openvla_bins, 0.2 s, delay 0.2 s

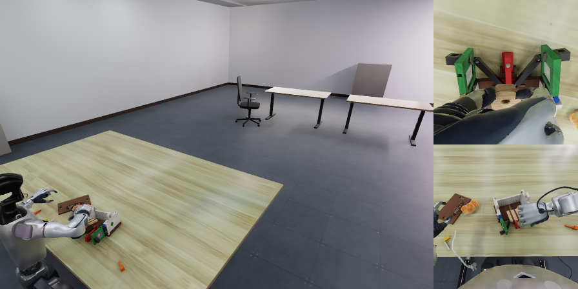R -781 445 1329, 6 81 58, -95 -13 29, 21, tips -5 78 133, -2 113 132, -12 81 87, -26 81 86, -39 85 77. L -1023 327 1466, 62 35 71, 22 -94 27, 42, tips 0 70 136, -1 127 135, 12 82 88, 27 82 88, 40 85 79. Camera 1109, 0 -91 -41

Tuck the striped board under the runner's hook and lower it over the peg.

127 142 134 129 128 127 0 128 128 128 128 128 128 128 128 128 128 128 128 128 128 128 128 128 128 128 128 128 126 128 128 128 128 128 128 128 128 128 128 128 128 128 128 128
